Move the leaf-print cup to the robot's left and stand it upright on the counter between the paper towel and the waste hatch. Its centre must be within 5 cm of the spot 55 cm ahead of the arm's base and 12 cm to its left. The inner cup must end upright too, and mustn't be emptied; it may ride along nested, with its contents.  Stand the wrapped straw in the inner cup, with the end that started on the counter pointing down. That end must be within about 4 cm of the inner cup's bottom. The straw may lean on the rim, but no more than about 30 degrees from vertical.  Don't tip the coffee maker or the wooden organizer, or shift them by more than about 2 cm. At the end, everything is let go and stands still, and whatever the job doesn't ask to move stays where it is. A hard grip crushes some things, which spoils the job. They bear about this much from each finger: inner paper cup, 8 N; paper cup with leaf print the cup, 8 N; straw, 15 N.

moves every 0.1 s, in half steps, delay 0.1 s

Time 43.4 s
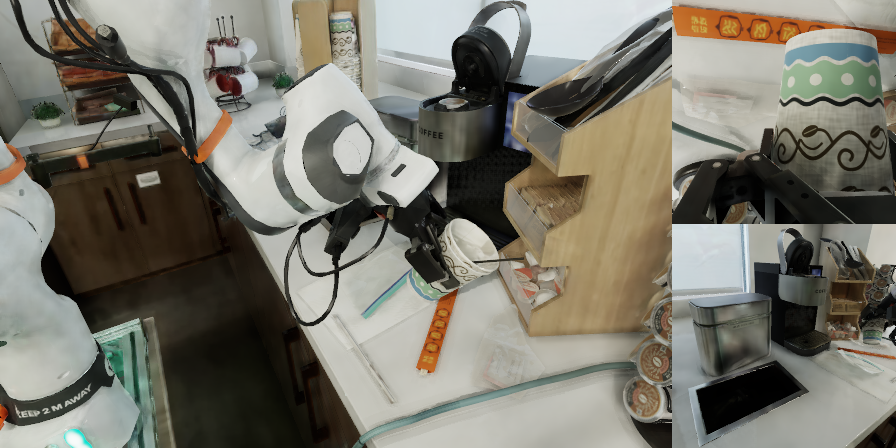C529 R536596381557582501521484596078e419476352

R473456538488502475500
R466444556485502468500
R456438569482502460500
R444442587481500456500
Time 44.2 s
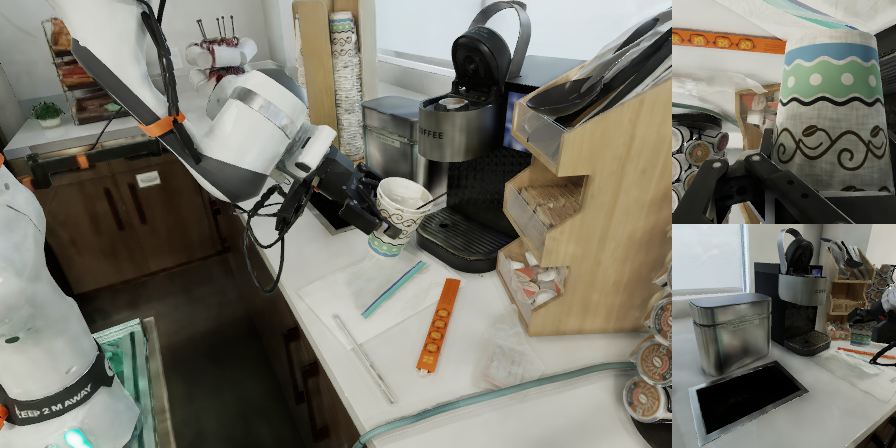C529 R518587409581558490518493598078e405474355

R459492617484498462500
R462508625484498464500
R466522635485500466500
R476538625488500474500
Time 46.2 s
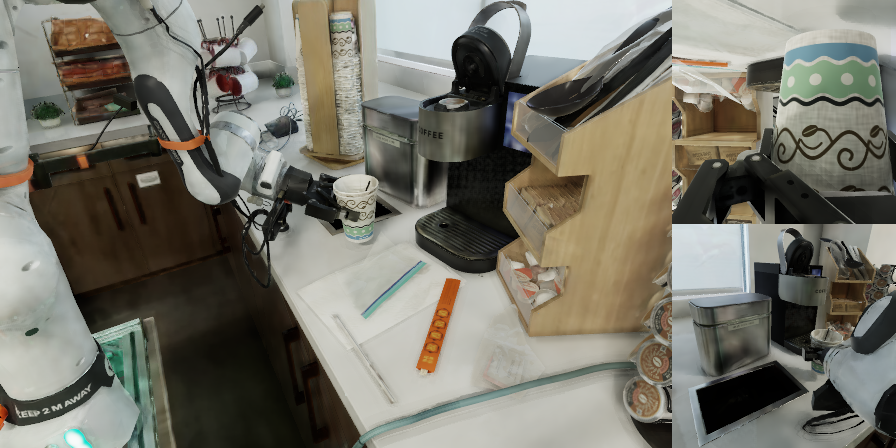C529 R507600440593534485516499599078e421483381

hold
hold
hold
hold
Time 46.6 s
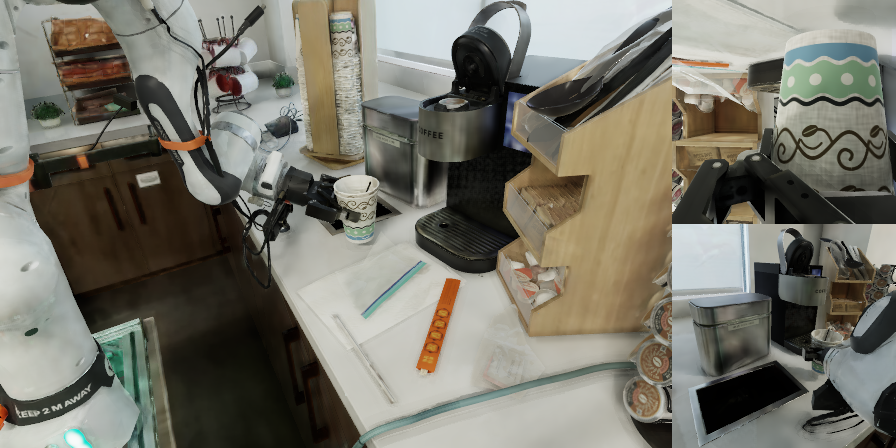C529 R507600440593534485516499599078e422484381

R498506500
R500518500
R500528500
R500538500
R500542500
R502542502
R503530504
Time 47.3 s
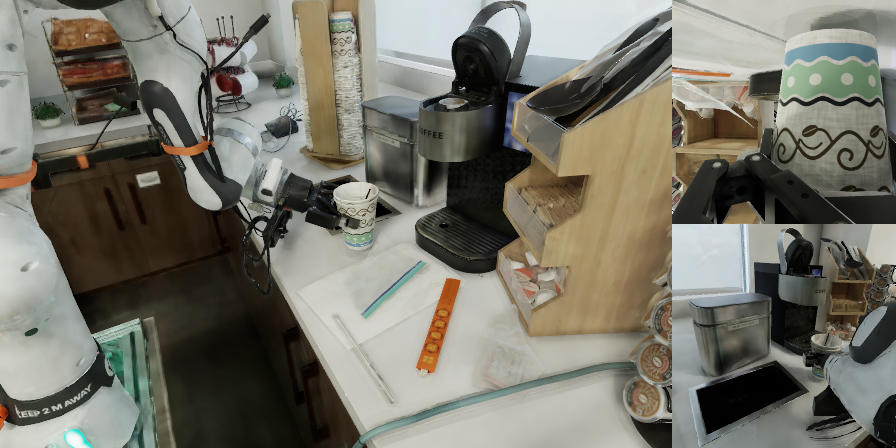C529 R506605440593534485516500599078e423485383

R505518505
R505510505
R503506504
R502506502
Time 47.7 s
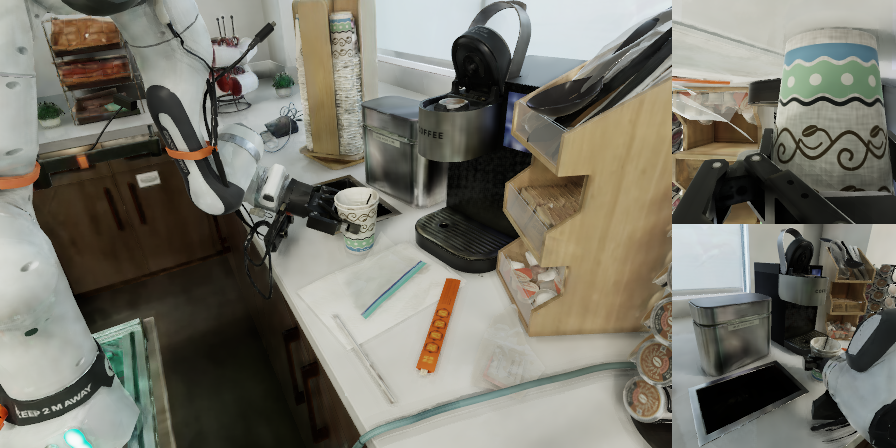C529 R507607440593534485516500599078e425486384

R500506502
R500506502
R500506502
R500506502
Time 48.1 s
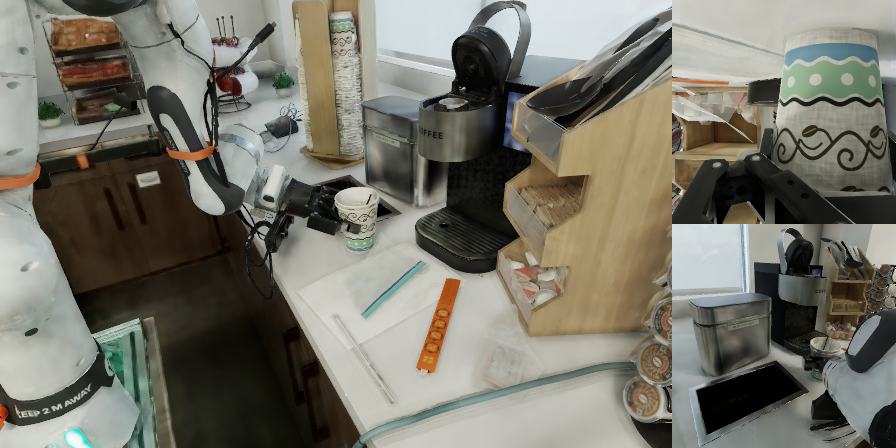C529 R507607440593534485516499599078e425486384

R500506500
R500506500
R498506500
R498506500498498502511
R498506500498498502511
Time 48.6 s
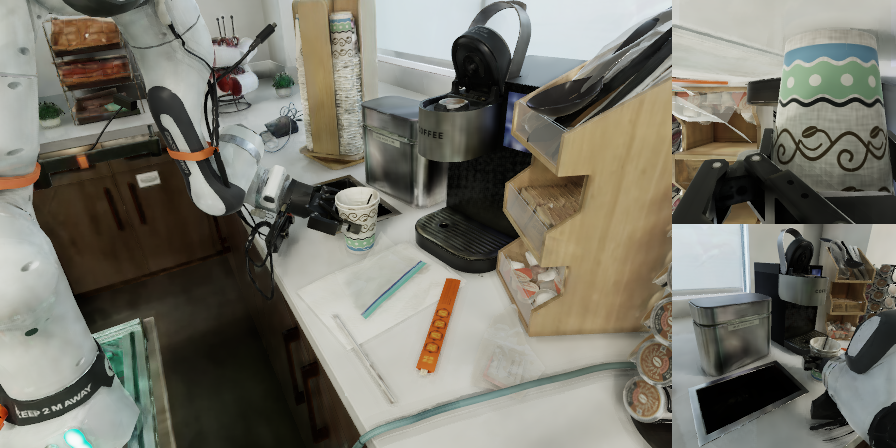C529 R507607440593533485516499599079e425487385

R498504500498498502509
hold
R502492502
R503490504
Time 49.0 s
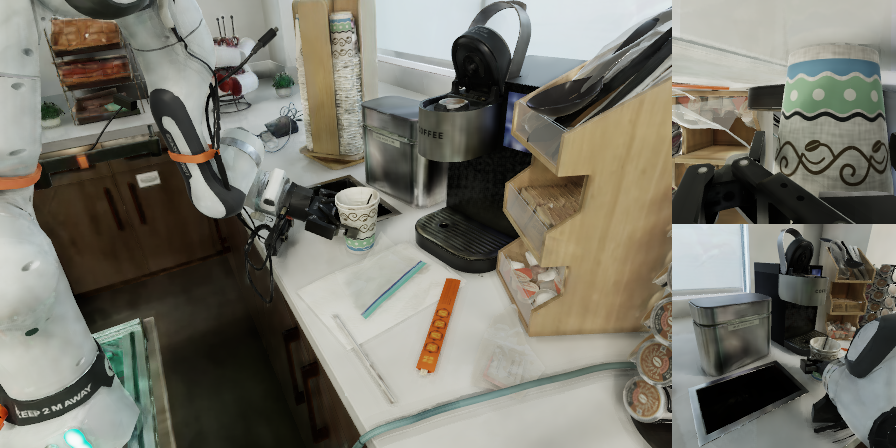C529 R507609440593534485516500599089e426487385

R500490502
R500490500
R500492498
R497492496
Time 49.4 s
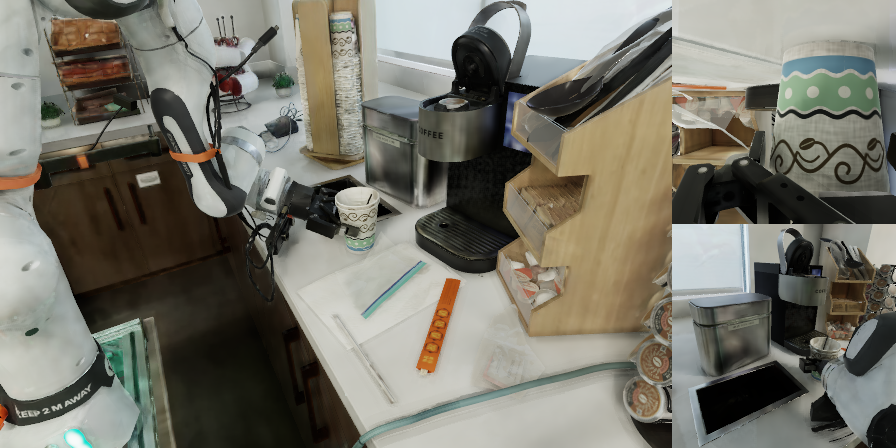C529 R507609441593534486516499599089e425487385

R486486498
R472482500
R440468503
R411456503
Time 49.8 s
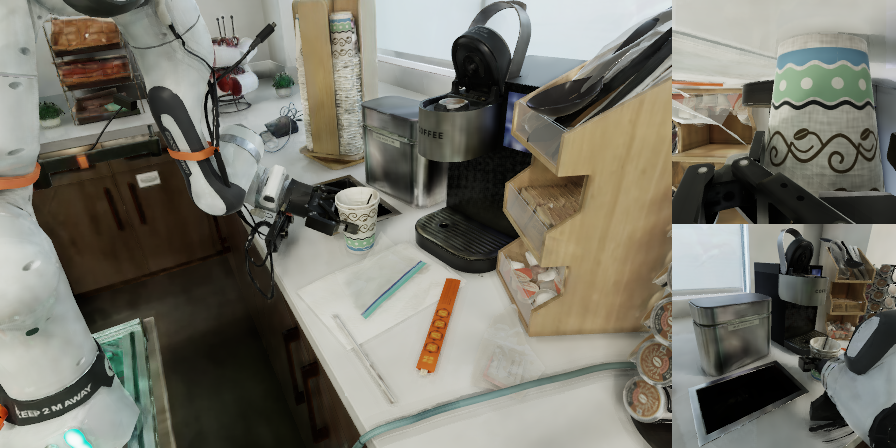C529 R505607442593534487514498599089e423486384

R387444501
R376434499
R387432487500508502500
R401434475503510506500
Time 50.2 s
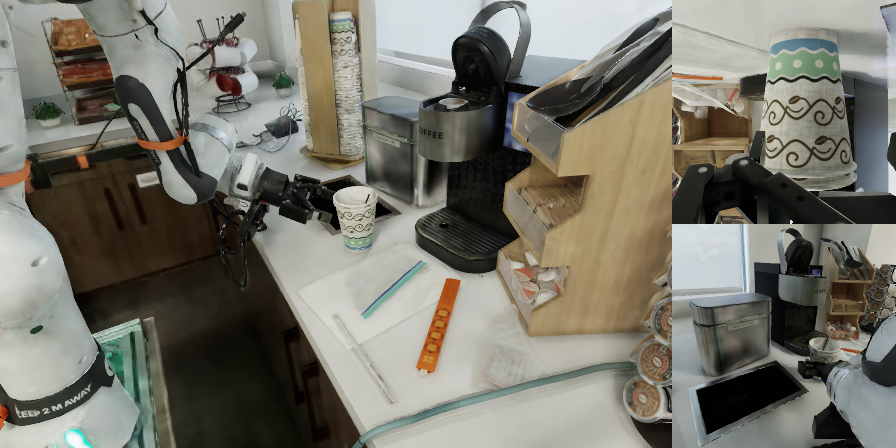C529 R489600447593536489513497599089e415481380

R441436444511516521500
R472440421519522533500
R497442403527526544500
R512440393534528549500
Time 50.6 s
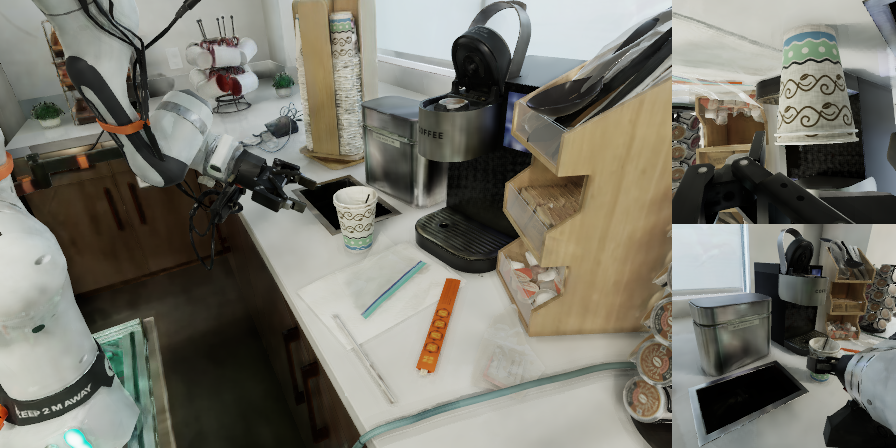C529 R482592441585550485522491597089e404476368

R513440389536528551500
R510444391538528553500
R504448394538526553500
R503454398538526553500
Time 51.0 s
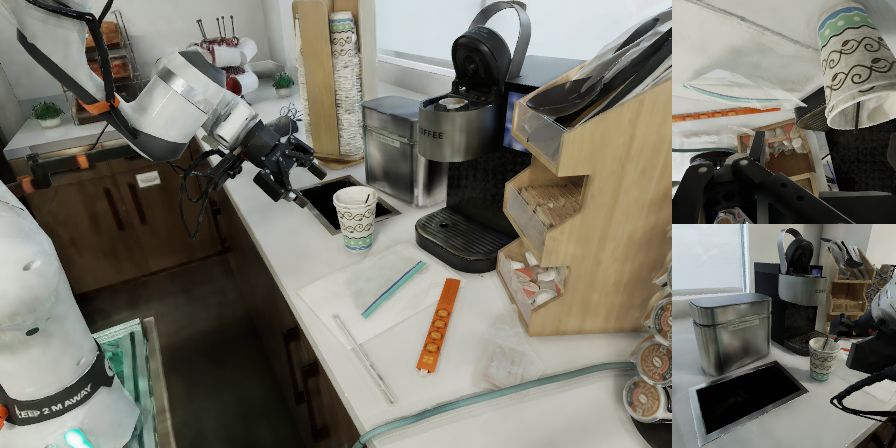C529 R487583427566574487540481590089e393473350

R504470396538526553460
R504484396538524553460
R506512392536524553460
R508534390536522553460
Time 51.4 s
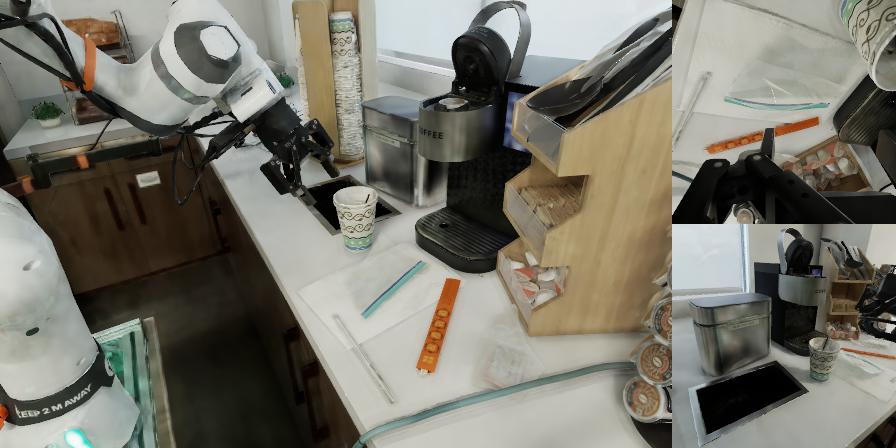C529 R491578411544590496557476579068e387475336

R511558385536522553461
R516572380536522553470
R520580380536522553479
R524582381536522553488
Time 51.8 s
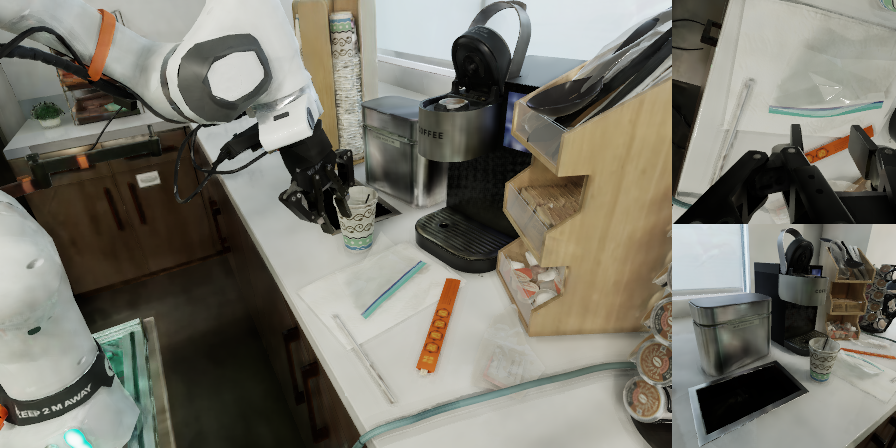C529 R495585391520597511571478567031e390476328

R531582382534522553500
R537580381533522556500
R543574386528520554500
R550568391526520551500
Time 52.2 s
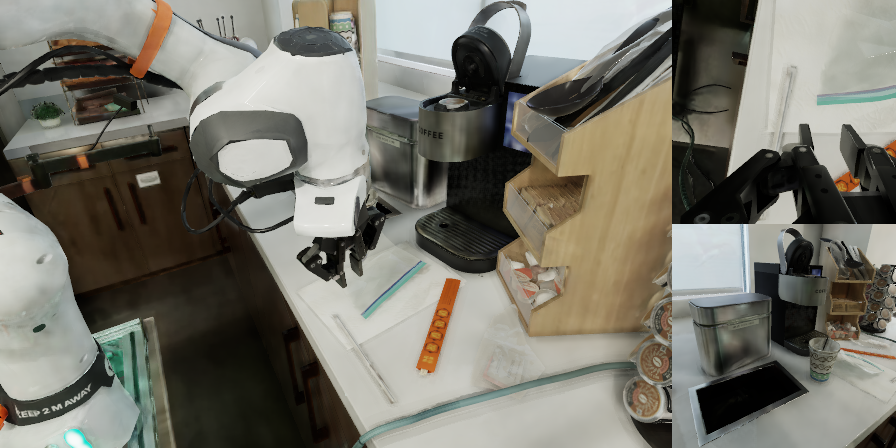C529 R498597372497595532583484553028e400476328

R550558405519516544500
R550550418512512537500
R547538438502506528500
R540536456497502523500
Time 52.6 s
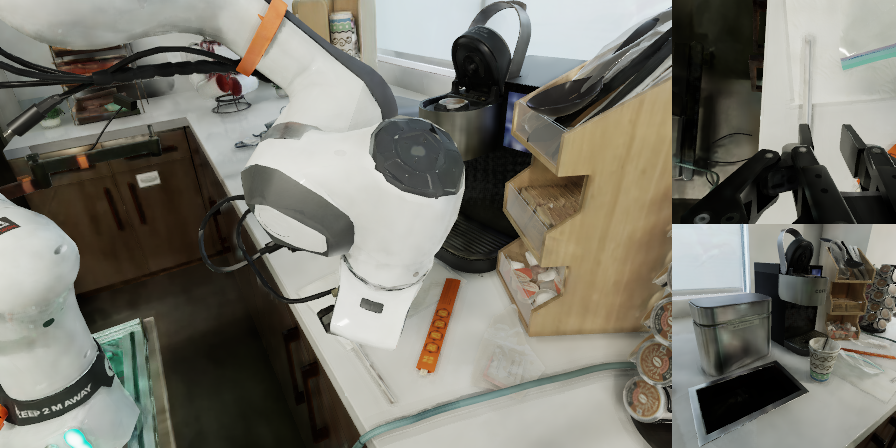C529 R503603358485587547590492543028e416476343

R527530478494498517500
R515524492496498513500
R509514503500500510500
R506504511503500508500
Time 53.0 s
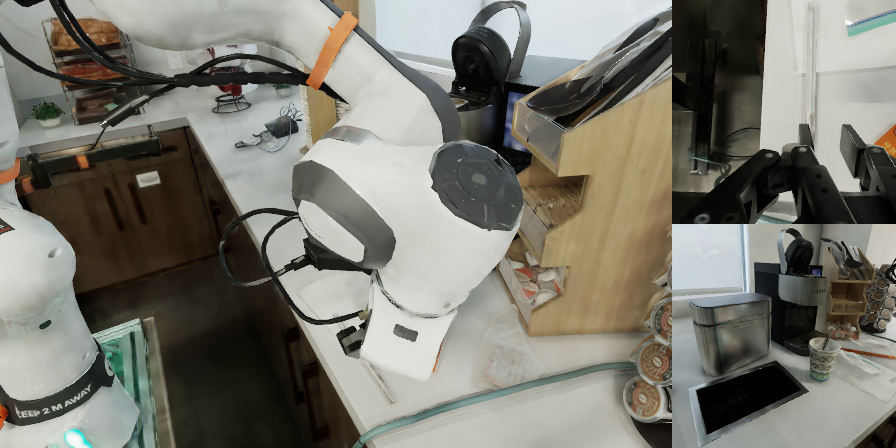C529 R505607353480588543590499544028e427479358

R506498513505502505500
R506496513505502505500
R503498510505502505500
R503502506
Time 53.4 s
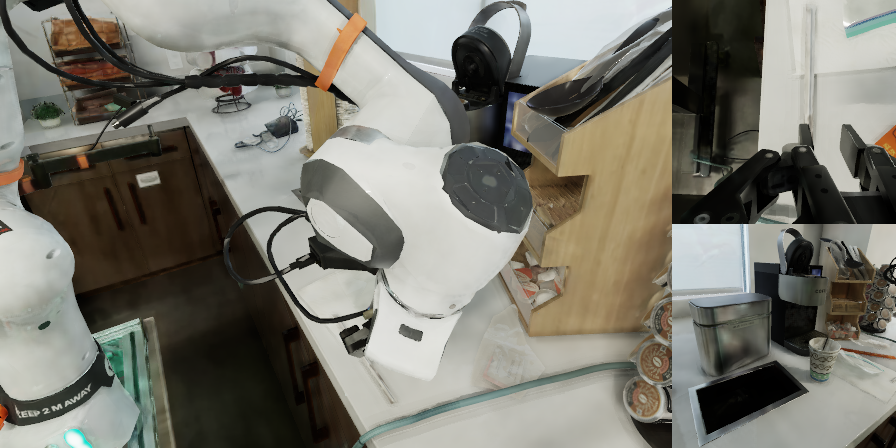C529 R506606354479587545590499544028e428480360

R500504502
R500504500
hold
hold
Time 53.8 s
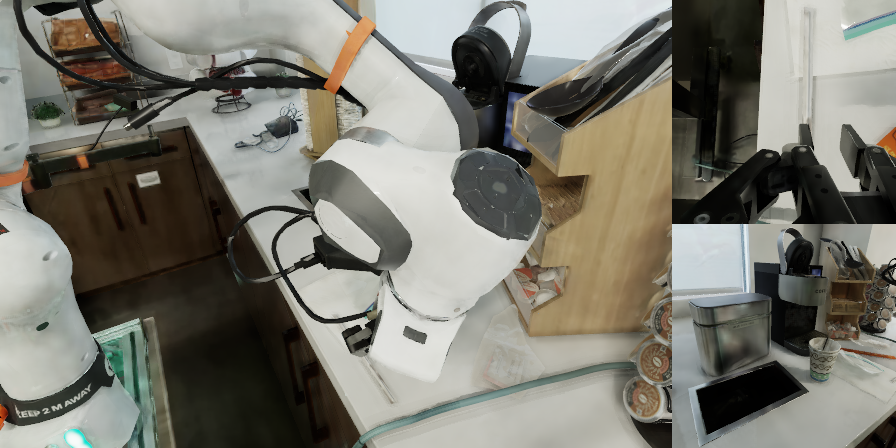C529 R506607355477586545590501544028e430481362

hold
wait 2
R498512500
R494526501
R490554501500504498500
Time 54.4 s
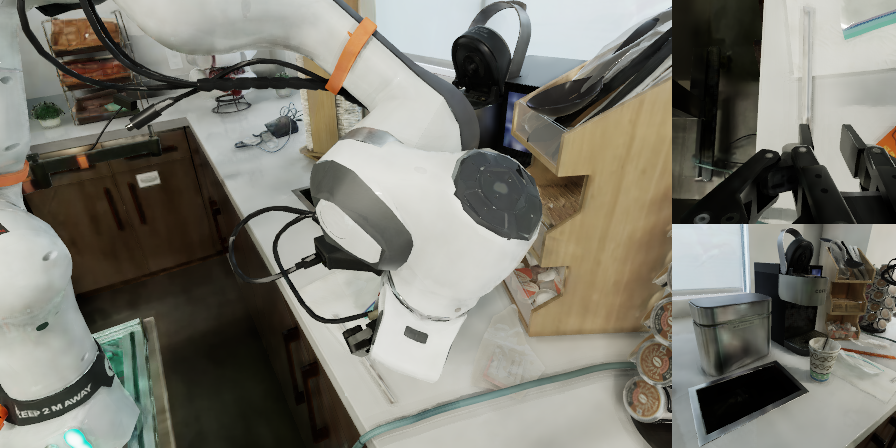C529 R506608355478586546590500543028e431482363

R486580500
R487582496
R489574492494502501500
R495558491494502501500
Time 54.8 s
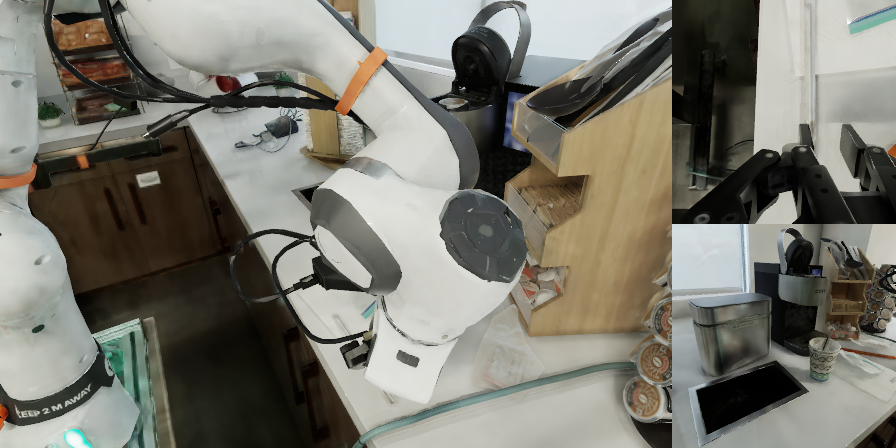C529 R505616356478585548591500542028e435484365

R499544490494502499500
R503528491495500497500
R503518493
R505510493
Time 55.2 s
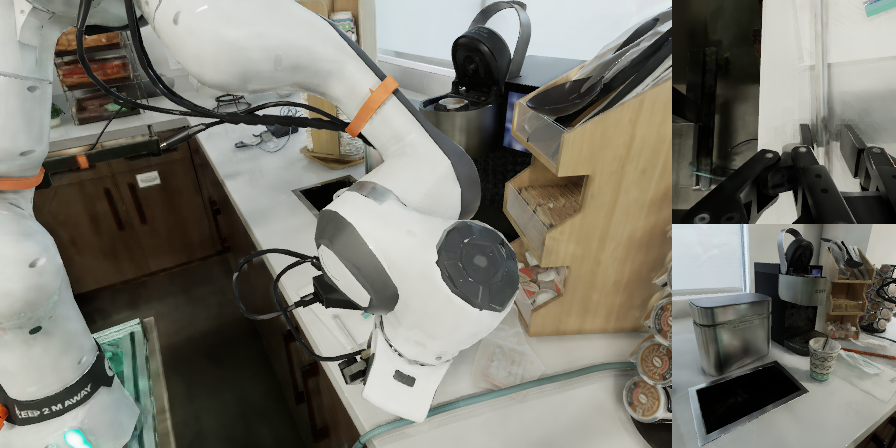C529 R504621356478585547591501542028e438487368

R505508493
R505506493
R503506495
R502506498496502499480
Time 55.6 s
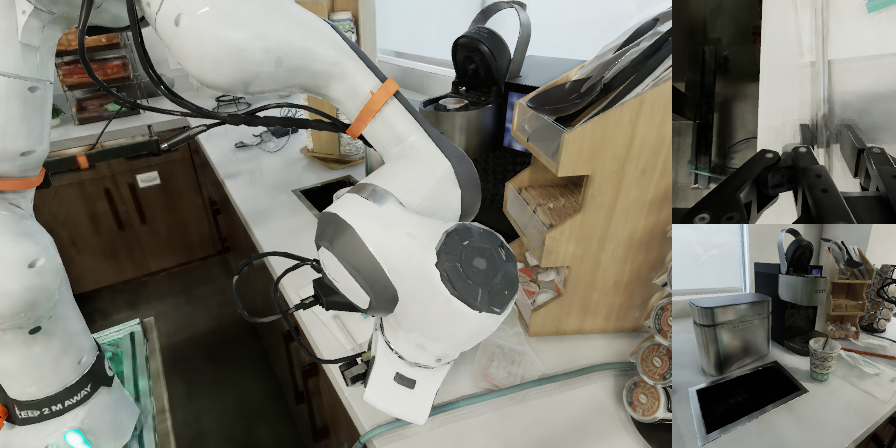C529 R505621355478586546591500542028e438487368

R500504500498502498480
R496504501498502500482
R496502501500502500492
R496500501
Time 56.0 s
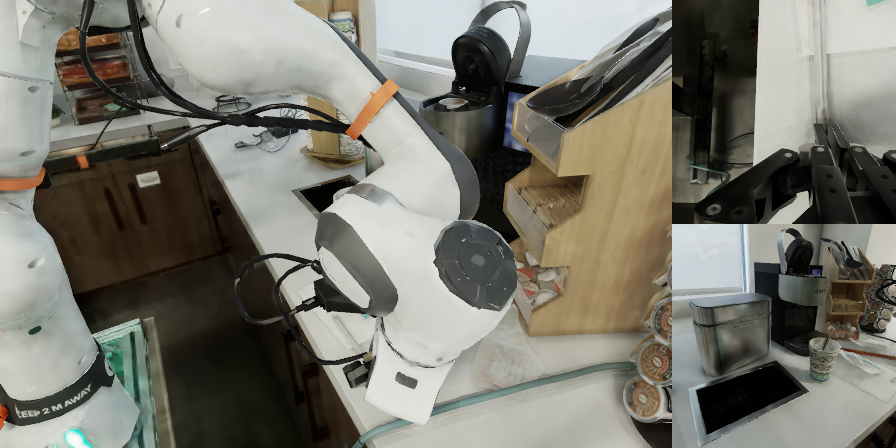C529 R505622355479587545591500542008e438487368

R496500501
R496500501
R496500501
R496500501
R496500501
R496500501
R496500501
R496500501
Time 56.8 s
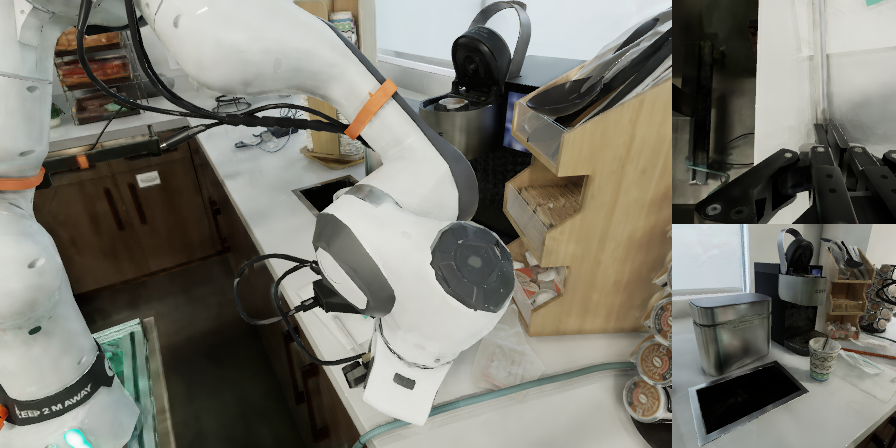C529 R505622355480587546591499541008e438487367

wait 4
R498484502
R498468502
R497434507498498500500
R497402509495496497500
R499372522492492487500
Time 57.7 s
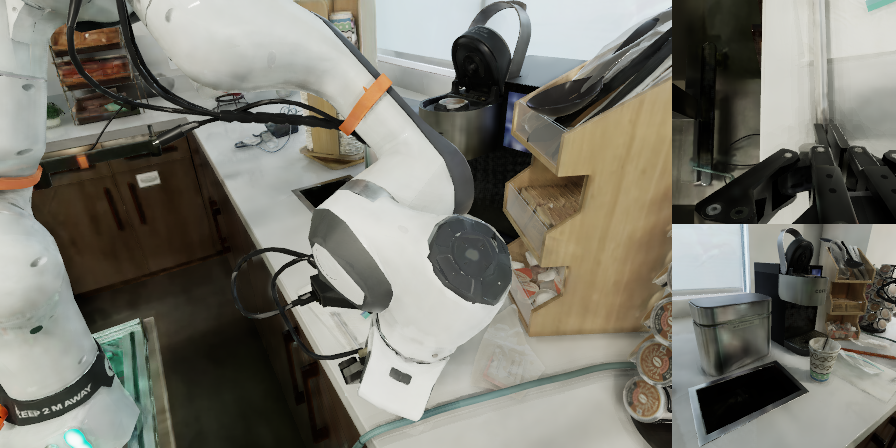C529 R504618355478587543591502541008e433484363

R497360535491488481500
R494386541499490482500
R491380560497486470500
R490372564490480459500
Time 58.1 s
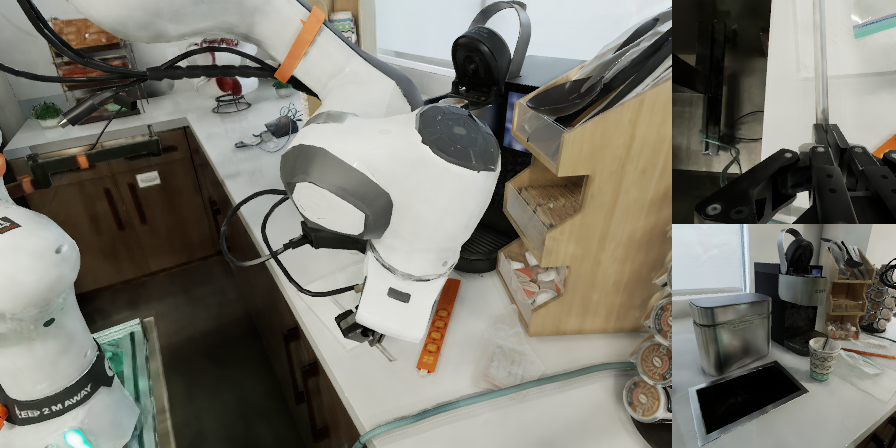C529 R504603358482593533588500548008e415476345

R491360572478474449500
R492348578475470441500
R490350570471470440500
R487360559465470441500
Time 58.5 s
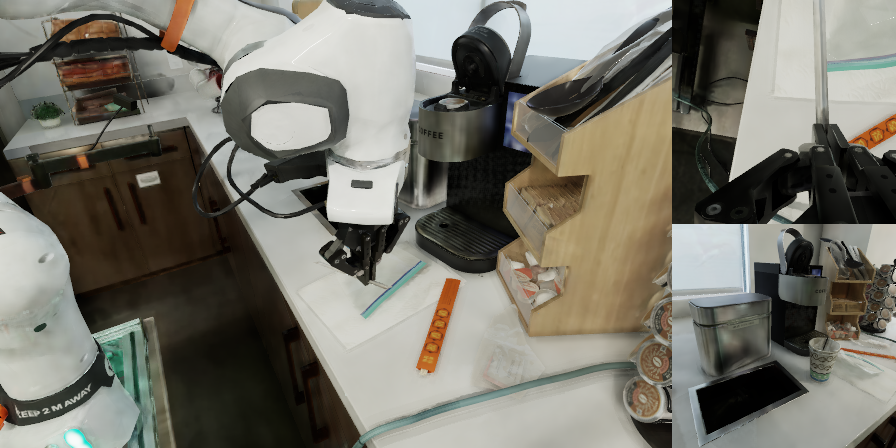C529 R503580373506598517575484564008e393477326

R487370550461472443500
R489376546459472445500
R493382548459472445500
R496388551460472447500
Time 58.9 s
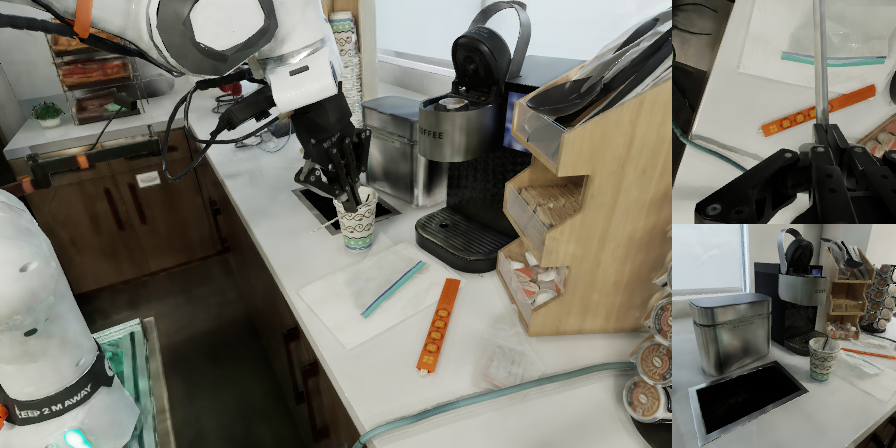C529 R501563383530595503560478577008e380479323

R498406565460474449500
R500424579460474451500
R501452601461476453500
R504472619463478457500
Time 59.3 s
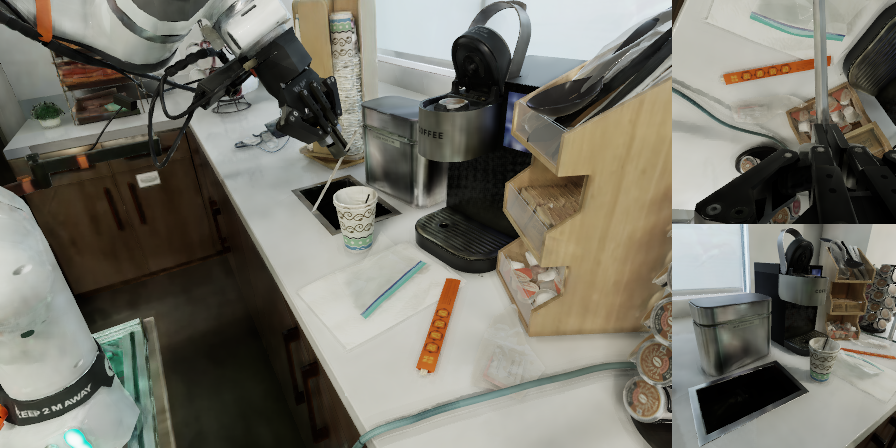C529 R498550397554584493542480589008e373480326

R508490634463478459500
R514500646464480461500
R521502651466480463500
R525498654468482464500
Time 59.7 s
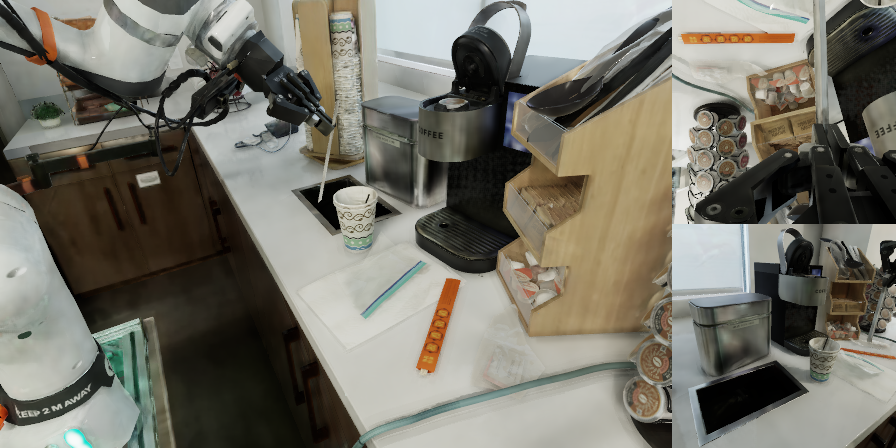C529 R494549418573568488527488596008e374478336

R529494639473484468500
R531492623475488471500
R532490592481494479500
R533486570483496484500
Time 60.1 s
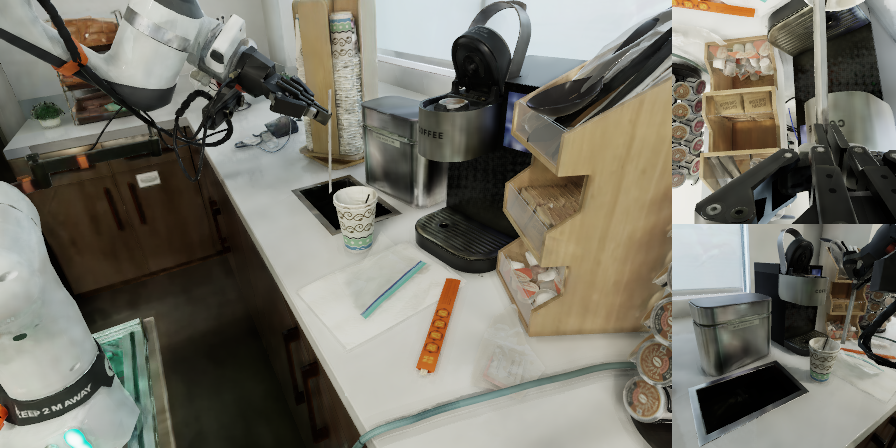C529 R493551436583555489516496599008e380475347

R533484544488500490500
R532482525493502493500
R530482514495504495500
R528482508495504495500
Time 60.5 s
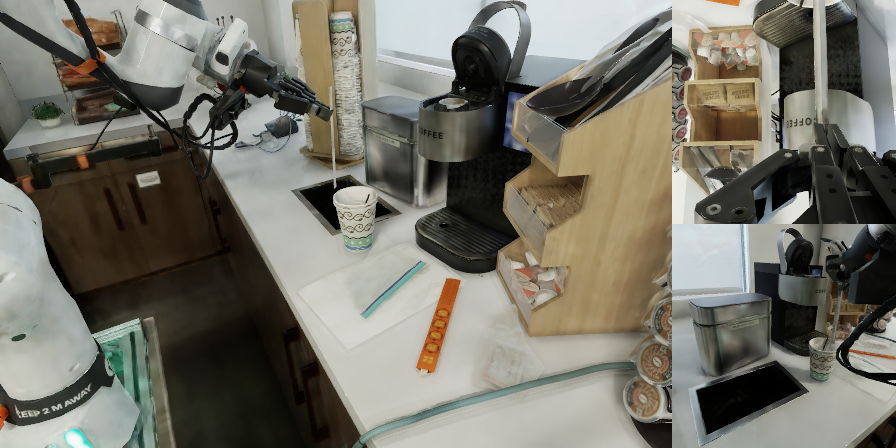C529 R494551441584553489514498599008e384474351

R525484504495504495500
R525484504495504495500
R521488507497504496500
R515494506
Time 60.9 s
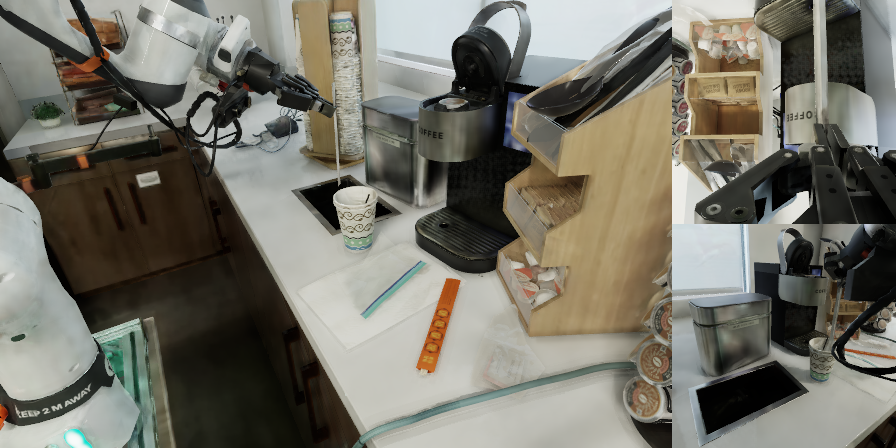C529 R496549441585551487515499599008e385474352

R507500505
hold
hold
R497498496
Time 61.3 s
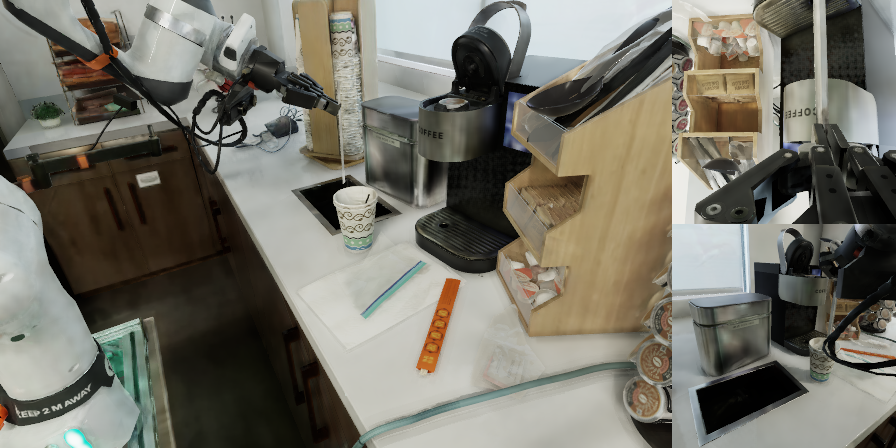C529 R497549442585551487516500599008e387473354

R497496496
R497496496
R495512497
R494526499500500498500
R488558502499500496500
R484588502497500496500
R482604503497500494500
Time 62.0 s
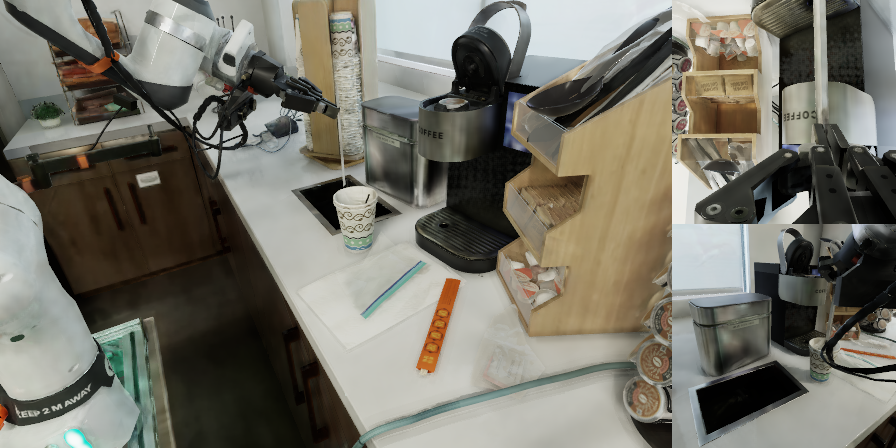C529 R496554443587548487516499599008e389473356

R484608502
R488592502499500494500
R490576501
R492564499499500494500
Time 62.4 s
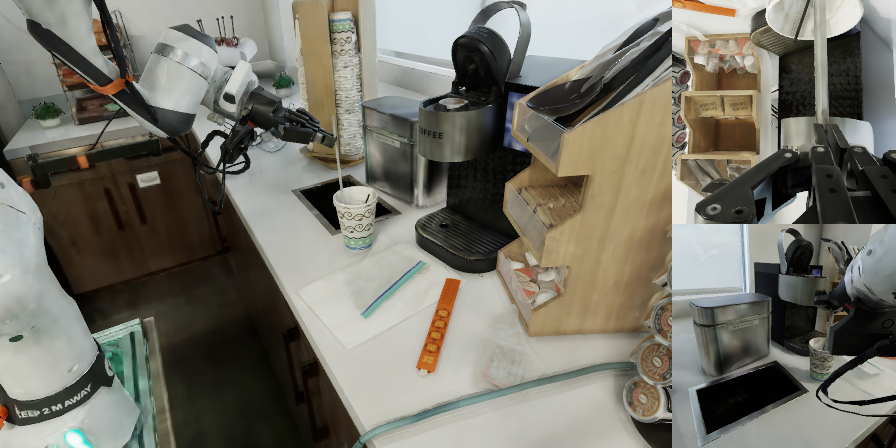C529 R494567444588545486516499599008e395474361

R492556499
R490554498497500494500
R490554498497500494500
R489554496497500494500
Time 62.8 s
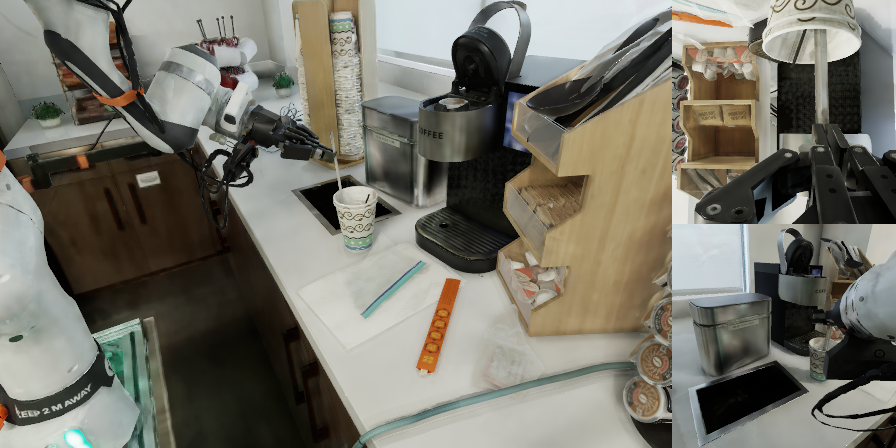C529 R493574444590542486516499599008e400474364

R489552496497500494500
R493540495
R495528495
R495516495
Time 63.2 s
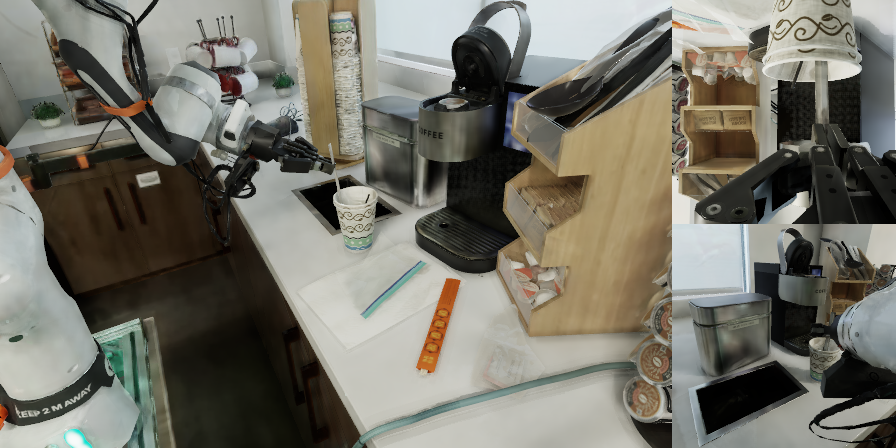C529 R492579444591539486516499599008e403475367

R495508497
R495506497
R495506497
R495506497
R495506497
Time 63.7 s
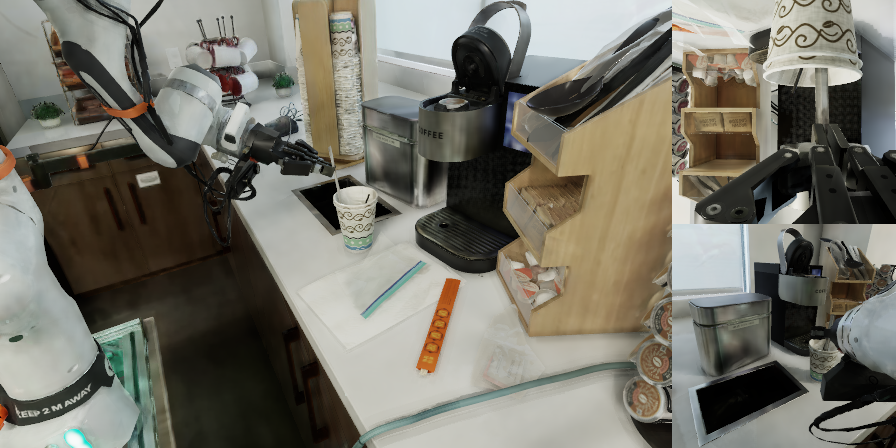C529 R492580444591539486516500599008e404475368

R497504496
hold
hold
hold
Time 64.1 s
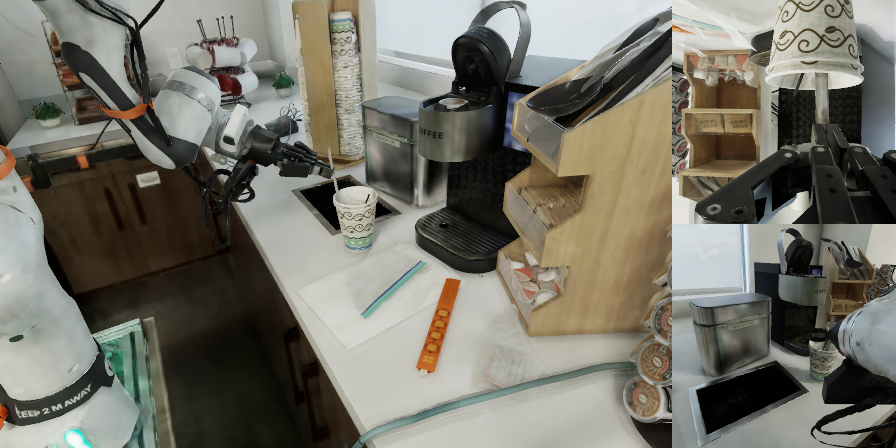C529 R491580444591539486515500599008e404475368

hold
R502498500500500500527
R502498500500500500527
R500498500500500500524
R500498500500500500515
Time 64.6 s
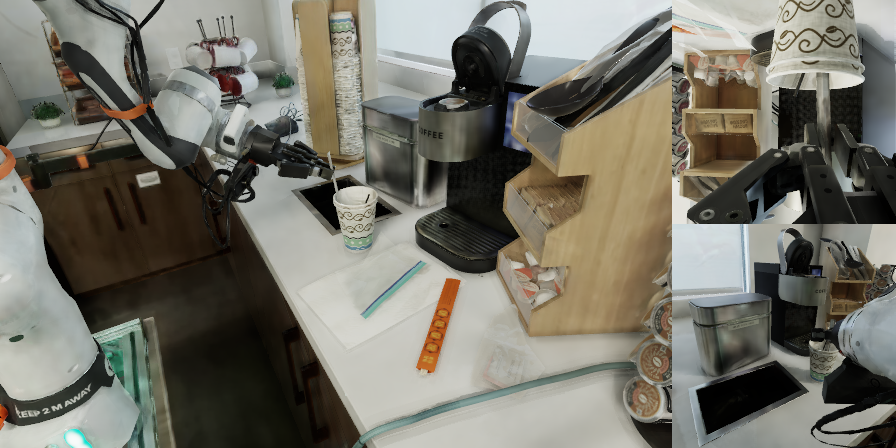C529 R492580444591539486516500599028e404475368

R500498500500500500507
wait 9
R488492502
R478484503
R455468507
